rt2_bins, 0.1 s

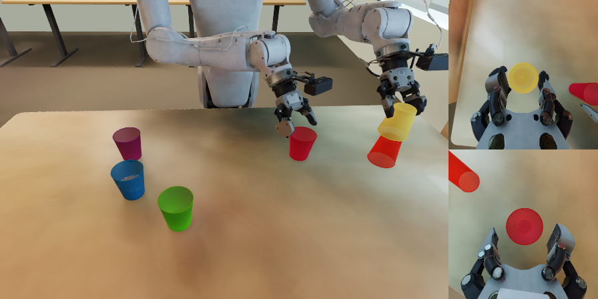R 355 216 87, 58 39 -71, 56 -83 0, 104. L 384 456 161, 70 9 -71, 15 -99 2, 59. Camera 972 -17 509, -78 2 -62, 2 100 1

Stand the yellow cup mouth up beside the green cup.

0 132 123 141 141 132 124 35 133 114 131 111 126 128 158
